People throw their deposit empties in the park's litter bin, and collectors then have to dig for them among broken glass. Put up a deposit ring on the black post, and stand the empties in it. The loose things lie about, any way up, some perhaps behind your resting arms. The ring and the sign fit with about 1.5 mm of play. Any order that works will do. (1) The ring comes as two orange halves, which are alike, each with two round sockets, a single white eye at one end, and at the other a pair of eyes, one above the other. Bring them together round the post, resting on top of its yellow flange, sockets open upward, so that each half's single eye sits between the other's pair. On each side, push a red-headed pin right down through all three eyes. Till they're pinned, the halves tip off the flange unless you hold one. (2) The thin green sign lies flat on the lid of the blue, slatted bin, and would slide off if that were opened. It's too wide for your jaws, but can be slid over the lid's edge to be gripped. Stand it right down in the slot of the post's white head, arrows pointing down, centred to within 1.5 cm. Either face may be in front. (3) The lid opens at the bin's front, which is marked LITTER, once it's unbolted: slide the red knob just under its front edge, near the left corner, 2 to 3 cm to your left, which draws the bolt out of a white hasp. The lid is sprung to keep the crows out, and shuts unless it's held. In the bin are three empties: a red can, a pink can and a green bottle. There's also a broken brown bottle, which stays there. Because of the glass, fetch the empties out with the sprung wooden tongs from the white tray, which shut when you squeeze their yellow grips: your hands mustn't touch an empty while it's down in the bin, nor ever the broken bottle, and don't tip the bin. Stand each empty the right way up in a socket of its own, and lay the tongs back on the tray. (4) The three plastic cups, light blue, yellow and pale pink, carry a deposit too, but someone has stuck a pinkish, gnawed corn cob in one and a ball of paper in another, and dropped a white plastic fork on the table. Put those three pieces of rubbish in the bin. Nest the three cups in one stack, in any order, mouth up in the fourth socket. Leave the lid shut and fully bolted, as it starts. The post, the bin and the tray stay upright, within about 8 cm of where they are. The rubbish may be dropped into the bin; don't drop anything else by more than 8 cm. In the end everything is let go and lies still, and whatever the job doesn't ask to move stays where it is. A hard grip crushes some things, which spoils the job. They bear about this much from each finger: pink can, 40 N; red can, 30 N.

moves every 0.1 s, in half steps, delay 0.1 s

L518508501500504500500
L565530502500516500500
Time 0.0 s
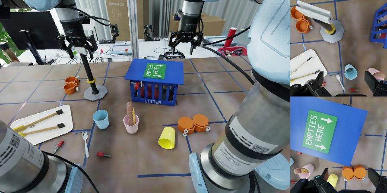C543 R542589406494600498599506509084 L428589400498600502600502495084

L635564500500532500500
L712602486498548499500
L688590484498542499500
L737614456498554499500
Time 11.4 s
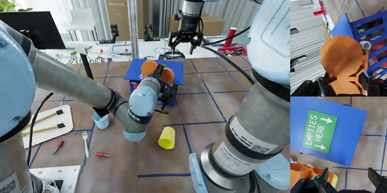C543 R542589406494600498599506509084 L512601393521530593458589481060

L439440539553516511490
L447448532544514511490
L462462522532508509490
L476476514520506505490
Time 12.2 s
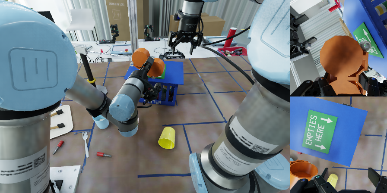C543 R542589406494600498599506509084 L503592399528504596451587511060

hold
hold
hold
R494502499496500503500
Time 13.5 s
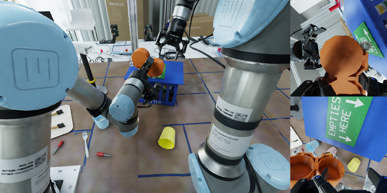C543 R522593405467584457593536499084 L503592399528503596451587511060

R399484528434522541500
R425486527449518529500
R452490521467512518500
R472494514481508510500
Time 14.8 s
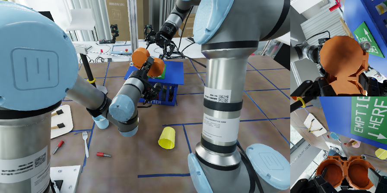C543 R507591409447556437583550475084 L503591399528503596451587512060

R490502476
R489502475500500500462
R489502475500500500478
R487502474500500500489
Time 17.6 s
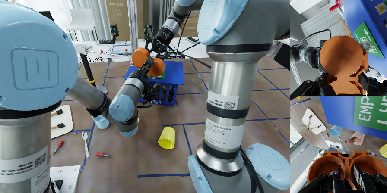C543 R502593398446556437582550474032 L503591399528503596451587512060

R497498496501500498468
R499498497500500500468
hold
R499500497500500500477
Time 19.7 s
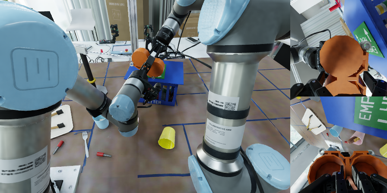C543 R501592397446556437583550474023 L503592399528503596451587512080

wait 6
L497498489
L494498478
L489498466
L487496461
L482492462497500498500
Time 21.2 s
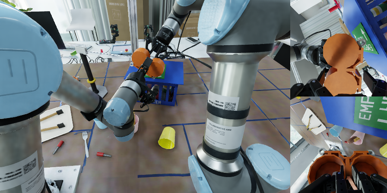C543 R502592397446556437583550474023 L500590393528505596451587510080

L462480474488498498500
L465482476490498497500
L434464486478496495490
L404444495464494491490
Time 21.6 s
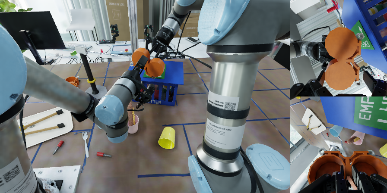C543 R502592397446556437583550474023 L495588390528510596452588505080

L375424501451492489481
L356414504443490487481
L345408503439488486477
L379430499451490489481
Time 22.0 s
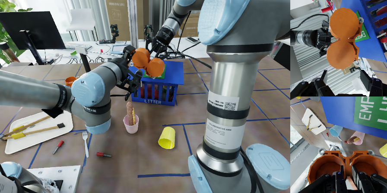C543 R502592397446556437583550474023 L482580391526526593455589488068

L377428498451490489486
L373424498450490488481
L362414501446490486486
L350406501440488485482
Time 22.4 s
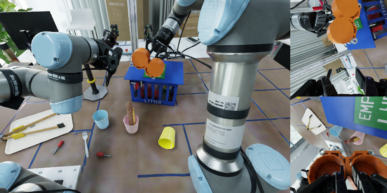C543 R502592397446556437583550474023 L467571392523544587460586467051

L383424496454492488482
L381422495452490487487
L378420496452490487490
L369412500448490487495
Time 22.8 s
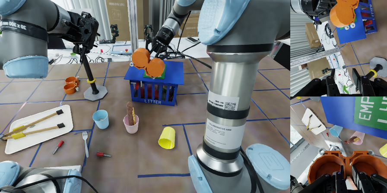C543 R502592397446556437583550474023 L451561392523561576466578447036

L376418500451490489500
L391426499456492489500
L423448498468494491500
L451466498481496494500
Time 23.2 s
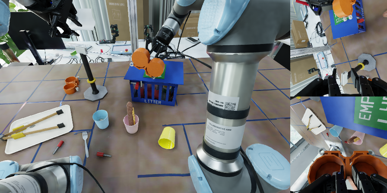C543 R502592397446556437583550474023 L436551393523574563472567431033

L473482499490498497500
L487490499
L493496501
hold
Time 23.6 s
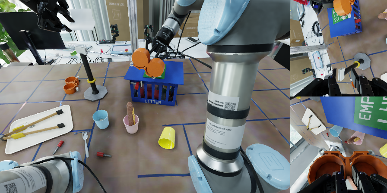C543 R502592397446556437583550474023 L431548392524578558474563427033

hold
hold
L498504508498500499500
L489516528493498496500
L472536558486496492500
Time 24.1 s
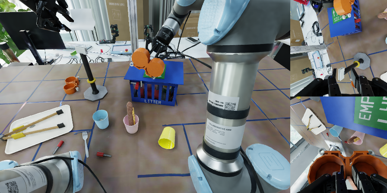C543 R502592397446556437583550474023 L431548393524578558474563426033

L451562592478494486500
L429592627470490481500
L403626657462488474500
L380658678456484468500
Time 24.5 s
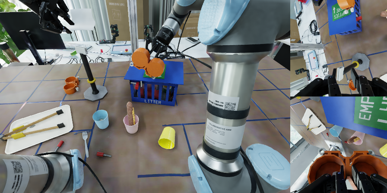C543 R502592397446556437583550474023 L426555403526581552479558421033

L400632641465488473500
L384658646462484470500
L368686646459482466500
L393654614467486473500
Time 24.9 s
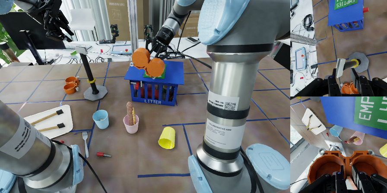C543 R502592397446556437583550474023 L412572422534585540490545411033

L375686618463482468500
L360714614461480462500
L388676589469484469500
L374706586467482465500
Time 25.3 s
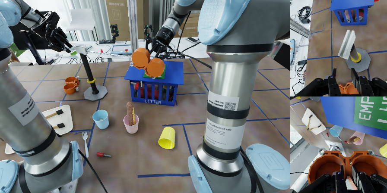C543 R502592397446556437583550474023 L397594437543585529502531405033

L371724575466480463500
L398680555473484471500
L395696549472482468500
L399696537474482469500
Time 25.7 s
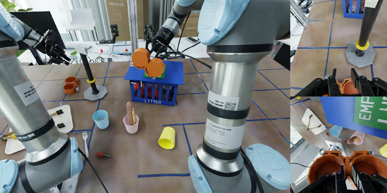C543 R502592397446556437583550474023 L382618446553582522513517402033

L404698529474480469500
L415680521477482471500
L436642512482486479500
L459594507488490484500
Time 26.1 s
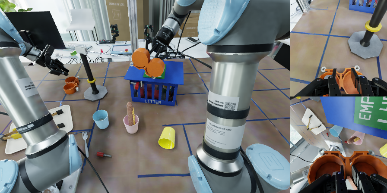C543 R502592397446556437583550474023 L371641450562577518522505403033

L477556503493494492500
L490530501497498496500
L496514500
L500508500
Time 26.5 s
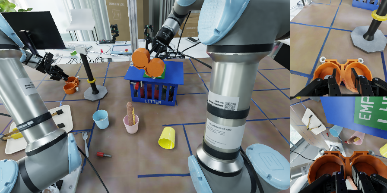C543 R502592397446556437583550474023 L367649451565574517525500403033

hold
hold
hold
hold
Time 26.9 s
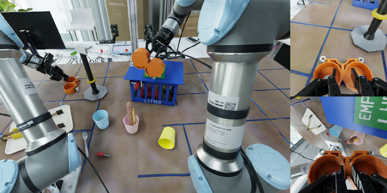C543 R502592397446556437583550474023 L367650451565574517525500403033

hold
L503510499
L504518500
L504518500
L504522500
L504524500
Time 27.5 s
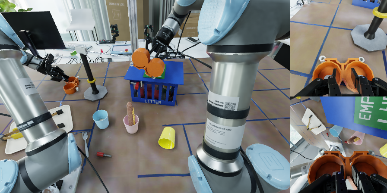C543 R502592397446556437583550474023 L367652451565574517525500403033

L504524500
L504524500498498499500
L503522502
L503520502
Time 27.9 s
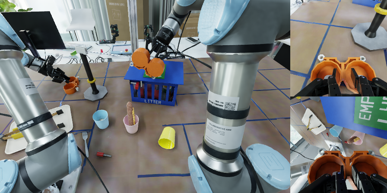C543 R502592397446556437583550474023 L368654451565574517525500403033

L502518501
L502518501
L502516501
L502516501
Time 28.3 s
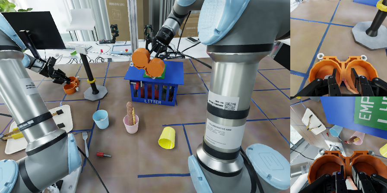C543 R502592397446556437583550474023 L368657451565574517525500403033

L502514501
L502512501
L502510501
L502508501
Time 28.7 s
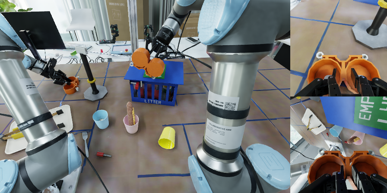C543 R502592397446556437583550474023 L368659451565574517526500403033

L502508501
L502508501
L502508501
L502508501
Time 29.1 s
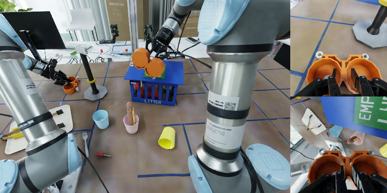C543 R502592397446556437583550474023 L368660451565574517526500403033

L502508501
L502508501
L502508501
L502508501
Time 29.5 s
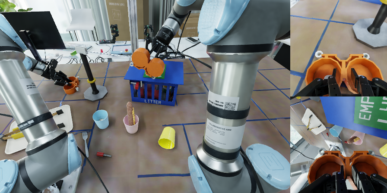C543 R502592397446556437583550474023 L369661451565574517526500403033

L502508501
L502506501
L502504501
hold
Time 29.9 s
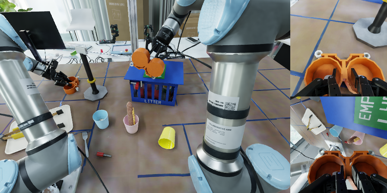C543 R502592397446556437583550474023 L369662451565574517526500403033

L500502500500500500468
L500500500500500500468
L500500500500500500468
hold
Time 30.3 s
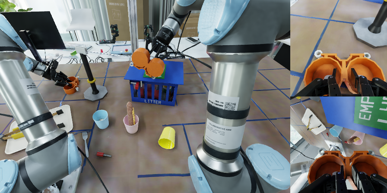C543 R502592397446556437583550474023 L369662451565574517526500403033

L500500500500500500477
L498500499500500500478
L498500499500500500479
L498500499500500500479
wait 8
L502478497
L505454496500502500490
L530422480500512500490
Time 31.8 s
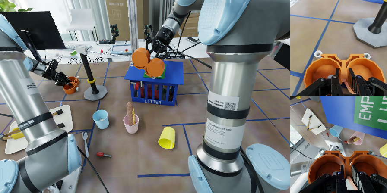C543 R502592397446556437583550474023 L369662451565574517526500403022

L552392465500522500490
L580378446502534501490
L602370433502544501490
L584400444502536501490
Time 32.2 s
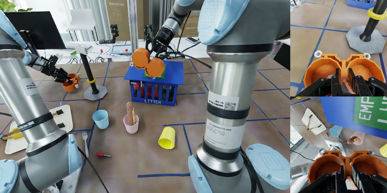C543 R502592397446556437583550474023 L375651448566574512518499402022

L590400441502538501490
L594400438502540501490
L589406440502538501490
L584412444502536501490
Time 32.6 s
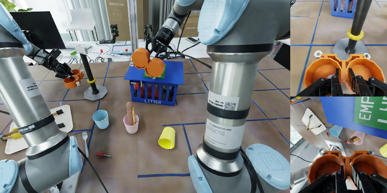C543 R502592397446556437583550474023 L386639440567574501502500400022

L559436460500526500490
L538456473500516500490
L519474486500510500490
L508484493
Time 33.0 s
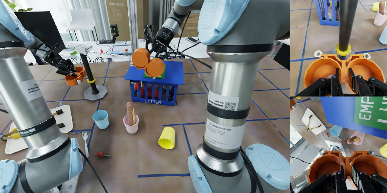C543 R502592397446556437583550474023 L394631435567574493490499400022

L504490497
L501492498
L500494500
L500496500
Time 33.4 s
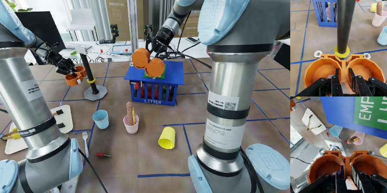C543 R502592397446556437583550474023 L395630434567574492488499401022

hold
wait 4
R494496503506496501490
R486490508513492505490
R474482518525486509490
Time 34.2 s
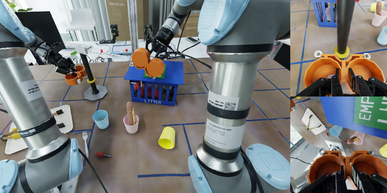C543 R501592398447556437583550475023 L395630434567574492488500401022

R463472525536480513490
R457466531544476515490
R451460534552472518490
R447458537555470517490
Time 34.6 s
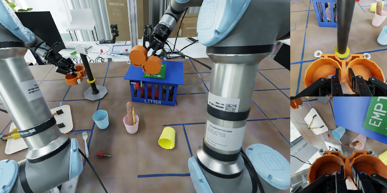C543 R498590400448562441581557488023 L395630434567574492488500401022

R446456539556468518490
R446456539556468518490
R446456539558468519490
R445456538557468521490
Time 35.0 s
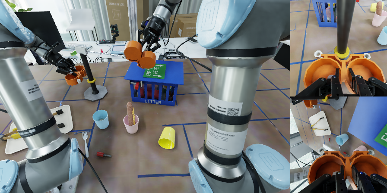C543 R492585405450571449577563512023 L395630434567574492488500401022

R444454539557468521490
R445454538556468520490
R445454538556468520490
R452460533549472516490
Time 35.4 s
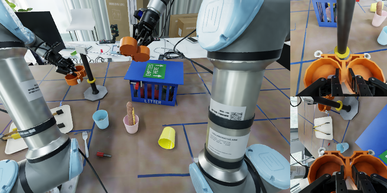C543 R485581410450577460569563536023 L395630434567574492488500401022

R458464529542476514490
R470474520529484509490
R482482513519490506490
R490488506510494503490
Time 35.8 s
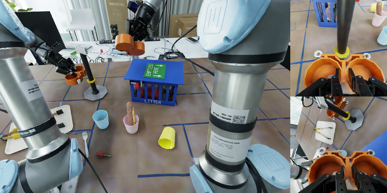C543 R480577413449580469560559554023 L395630434567574492488500401022

R495492502506498501490
R497494501
R497496501
hold
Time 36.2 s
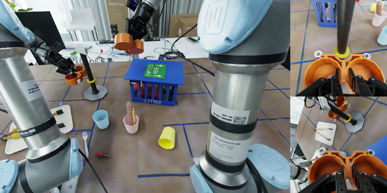C543 R479576414449581471559558556023 L395630434567574492488500401022

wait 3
R497504501
R491514509503496502490
R479530521510494503490
R467548534516490504490
